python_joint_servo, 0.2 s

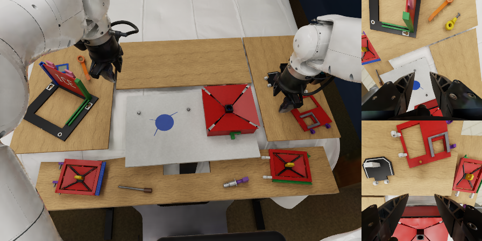R joints 44 -61 -77 -84 -122 -7 -56, 455 -290 109, 0 -1 -100, -100 -3 0, 58. L joints -44 -77 76 -70 111 9 65, 515 203 197, 4 -4 -100, 95 -31 5, 33. Camera 89 34 735, 44 -2 -90, -4 -100 0
right.servo_j([0.768, -1.065, -1.346, -1.467, -2.129, -0.119, -0.974])
right.gripper.move(0.058)
left.servo_j([-0.765, -1.351, 1.324, -1.228, 1.931, 0.159, 1.131])
left.gripper.move(0.033)

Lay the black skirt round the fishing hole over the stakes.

left.servo_j([-0.765, -1.338, 1.352, -1.200, 1.976, 0.206, 1.141])
